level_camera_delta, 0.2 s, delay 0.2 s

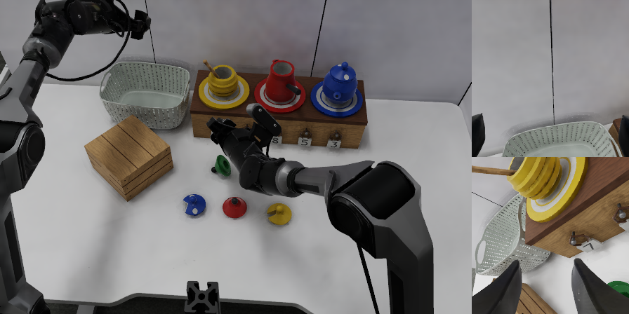R -21 745 646, -30 41 86, 66 74 -12, 37. L -236 593 826, 24 56 80, 95 5 -32, 99. Camera 891, 0 79 61, 100 0 0

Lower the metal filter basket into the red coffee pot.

R558542475500466433501 L500500500500500500501
